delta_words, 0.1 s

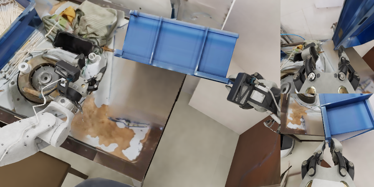R 240 667 294, -61 55 57, 40 -41 82, 15. L -150 789 420, 48 -2 88, 88 3 -48, 69. Camera 996, 0 93 37, 100 0 0

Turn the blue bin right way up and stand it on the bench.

R down 2 near 1 tipaway 0 close 15 L right 35 down 7 away 10 tipaway 3 ccw 1 tipright 2 open 1
